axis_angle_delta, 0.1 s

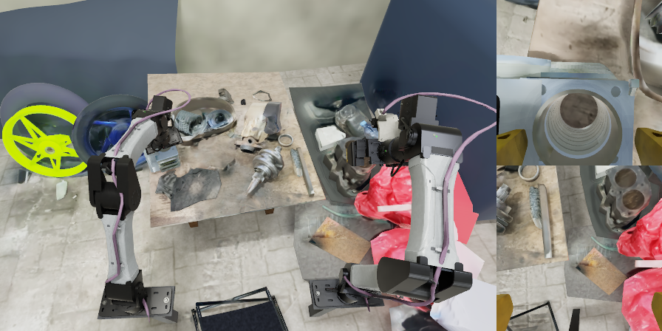R 285 -354 312, 50 1 -87, 0 -100 -1, 94. L 515 275 93, 37 16 -92, 40 -92 0, 73. Camera -130 0 903, 56 -3 -83, -4 -100 1

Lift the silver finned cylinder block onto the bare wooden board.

right position: 0.3 1.1 -0.4; rotation: -0.13 -0.55 0.83 0.2
left position: -0.2 -0.2 1.2; rotation: -0.94 -0.31 0.15 0.6; gripper: 7.4
